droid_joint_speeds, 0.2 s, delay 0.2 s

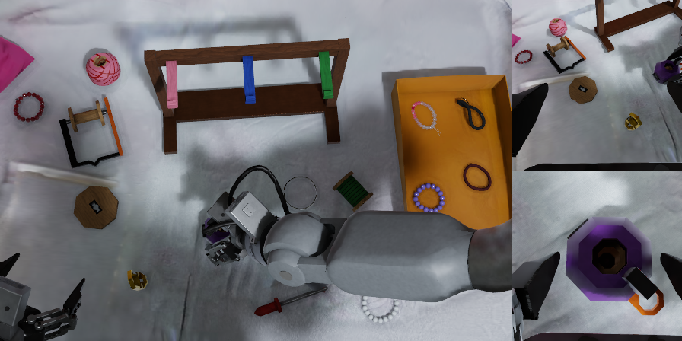R joints 5 75 -88 83 92 -20 23, 435 115 30, 28 41 -87, 80 -60 -2, 85. L joints 120 -68 -70 -138 -26 27 28, 304 332 278, 80 -21 -57, -29 -96 -4, 98. Camera 146 40 1229, 32 2 -95, 7 -100 0

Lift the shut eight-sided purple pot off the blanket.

[0.00, -0.01, 0.01, 0.01, 0.01, 0.00, 0.01, 0.76, 0.00, 0.00, 0.00, 0.00, 0.00, 0.00, 0.00, 0.00]
